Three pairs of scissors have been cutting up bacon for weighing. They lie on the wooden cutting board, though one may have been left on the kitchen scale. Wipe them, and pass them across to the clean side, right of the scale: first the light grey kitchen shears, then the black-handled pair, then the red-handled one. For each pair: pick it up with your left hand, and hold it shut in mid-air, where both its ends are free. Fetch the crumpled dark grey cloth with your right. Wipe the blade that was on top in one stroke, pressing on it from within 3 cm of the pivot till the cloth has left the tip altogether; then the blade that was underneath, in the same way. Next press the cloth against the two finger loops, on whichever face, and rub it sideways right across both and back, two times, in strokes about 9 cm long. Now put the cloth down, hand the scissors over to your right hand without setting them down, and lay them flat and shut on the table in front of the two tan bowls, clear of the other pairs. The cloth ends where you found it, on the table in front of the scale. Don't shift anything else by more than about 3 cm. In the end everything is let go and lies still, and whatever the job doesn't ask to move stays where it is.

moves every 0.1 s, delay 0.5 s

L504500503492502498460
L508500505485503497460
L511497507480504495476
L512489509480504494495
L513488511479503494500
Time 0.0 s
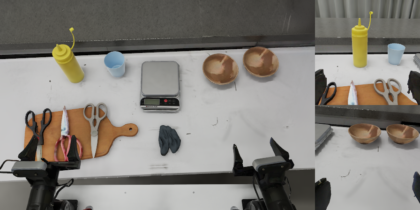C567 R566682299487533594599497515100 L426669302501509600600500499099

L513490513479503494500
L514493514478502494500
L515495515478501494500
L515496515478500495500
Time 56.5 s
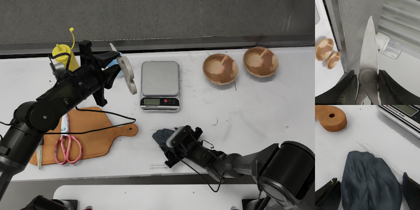C567 R506710310440563549567505574074 L475627337554535576493411546025

hold
hold
hold
hold
R501500500500500500517
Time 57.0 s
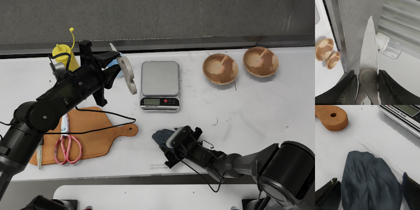C567 R506710310440563549566505575074 L475627337554535576493411546025

R501500500500500500517
R501500500500500500514
hold
R499488500
R499477500
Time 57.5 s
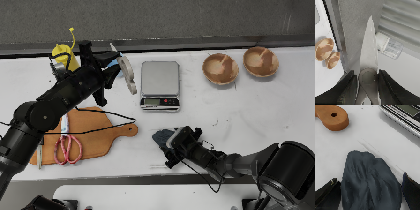C567 R506710309440563549566505575074 L475627337554535576493411546025

R497460503496504502500
R494448507492508504500
R492446509487511506500
R491451507483513508500
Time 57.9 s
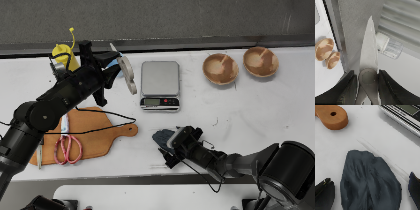C567 R506710309440563549566505575090 L475627337554535576493411546025

R489456507480512508500
R488458508479510509500
R486459511478508510500
R484458513477506511500
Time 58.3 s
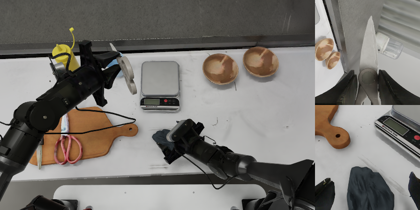C567 R505697311440563550569509572090 L475627337554535576493411546025

R483459515478504512500
R483464517478503512500
R484469518478502514500
R484471518478501515500
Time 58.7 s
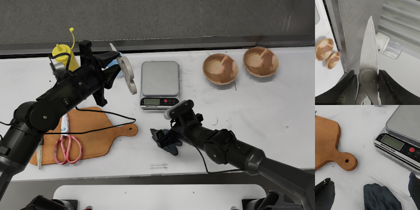C567 R502683315441566547576526560090 L475627337554535576493411546025

R484472516479500517500
R484471514479499518500
R484471510480499519500
R484469507480498520500
